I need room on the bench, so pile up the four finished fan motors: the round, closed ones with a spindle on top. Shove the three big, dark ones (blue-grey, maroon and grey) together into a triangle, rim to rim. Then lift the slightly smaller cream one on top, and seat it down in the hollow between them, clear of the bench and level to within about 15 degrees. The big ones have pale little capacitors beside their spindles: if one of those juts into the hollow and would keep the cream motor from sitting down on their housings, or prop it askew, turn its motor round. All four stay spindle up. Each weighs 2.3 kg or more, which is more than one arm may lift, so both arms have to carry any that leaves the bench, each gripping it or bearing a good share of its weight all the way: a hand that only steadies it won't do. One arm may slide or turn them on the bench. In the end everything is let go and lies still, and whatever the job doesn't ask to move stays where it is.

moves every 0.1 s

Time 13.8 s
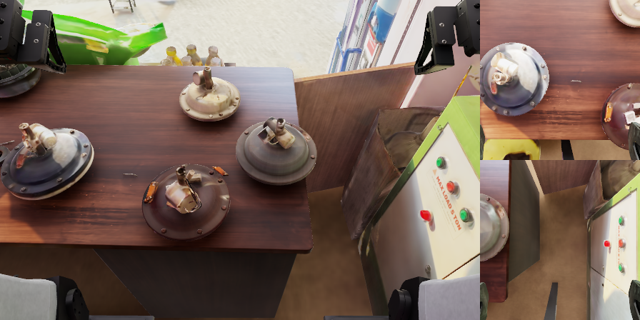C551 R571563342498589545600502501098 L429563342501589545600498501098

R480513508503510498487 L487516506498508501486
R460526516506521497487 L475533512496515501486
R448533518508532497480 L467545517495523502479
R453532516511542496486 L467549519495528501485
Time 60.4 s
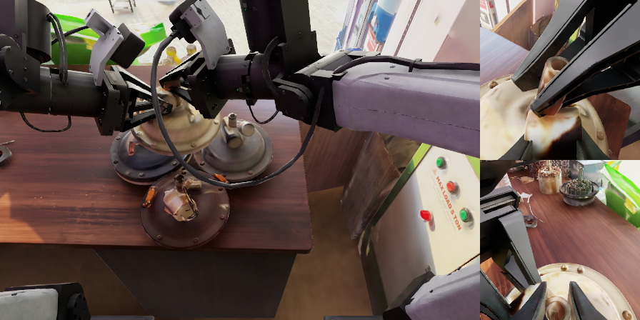C551 R472573348413532537540503592016 L473580344580546538549485414024

R501497501 L499499502
R500497501
R500497500
R500500500 L499502500
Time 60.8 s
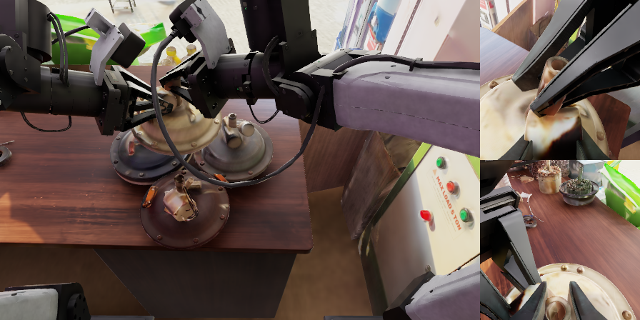C551 R472573348413532537540503592016 L473580344580546538549485414024

R501503501500500500490 L499505500
R501506500 L499508499500500500490
R500507500 L499509498
R500510499 L499512497
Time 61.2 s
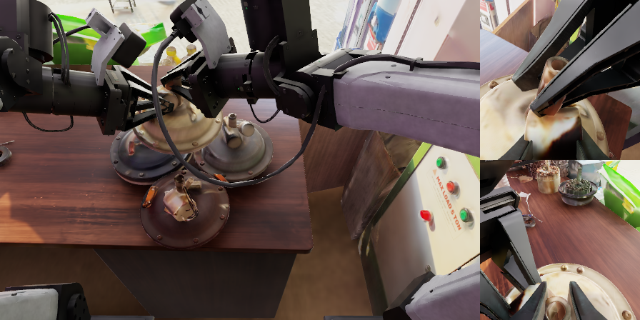C551 R473573349413532537540502592016 L473580344581545538549485414024

R500513498 L499515496
R500514498 L498516495
R499517498497499501490 L498518495
R500500500500500500490 L500500500500500500490
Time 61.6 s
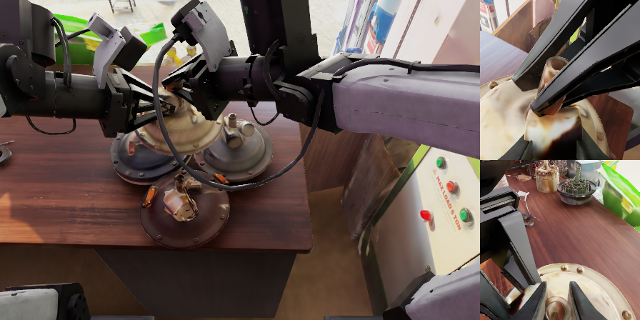C551 R473575349413532538540501591016 L474581344581544538548486414024

R500500500 L500500500
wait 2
R499501499 L498502499
R499503498 L497505497
R499506498 L497507496
R499506498 L497507496
R500509498 L497510496
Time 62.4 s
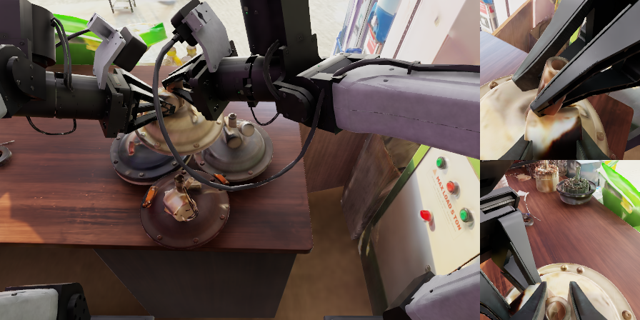C551 R473575349413532538541501591016 L474581345581544538548486414024

R499512498 L497513495
R499513498 L497515495
R499516497 L497517494
R499517497 L496517494
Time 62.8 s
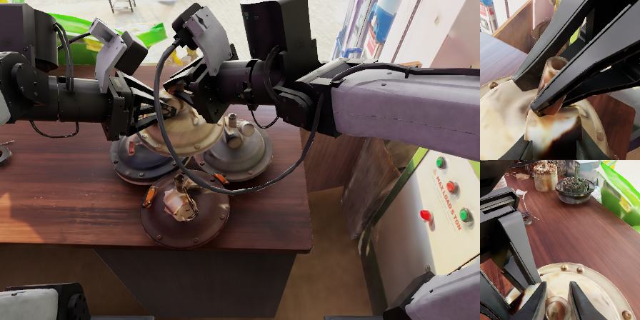C551 R473576349414532539541500591016 L474583345582543538548487413024

R499517497 L496518494
R499517498 L496518495
R498518498 L496519495
R498518498 L496519495
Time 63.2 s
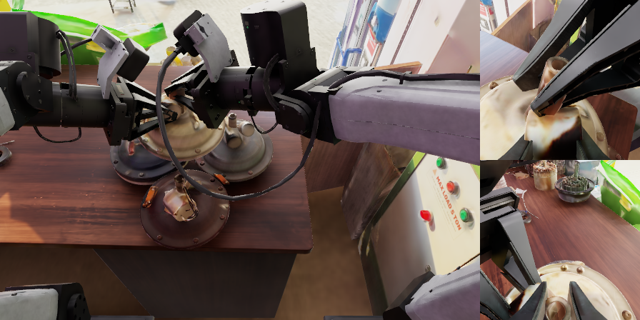C551 R473578349414532539541500591016 L474585345582542539548487413024

R499519498 L496520495
R499519498 L496520494
R499519497 L496520494
R499520498 L496520494
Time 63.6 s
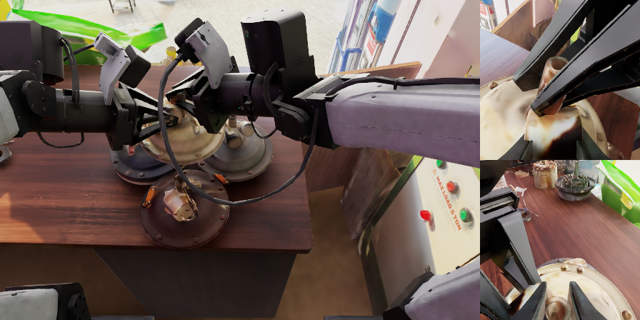C551 R473581349414532539541500591016 L474587345582542539548487413024

R499520498 L496521495
R499520498 L496521495
R499520498 L497521495
R499521498 L497522495
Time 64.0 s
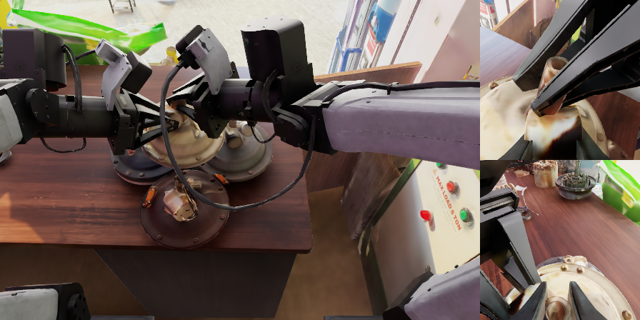C551 R473583349413531539541499591016 L474589345582542539548488413024

R499521498 L497522495497500501490
R499522498 L497523494497500501490
R500522498 L497523494497500501490
R500522498497500500490 L497523494496500501490
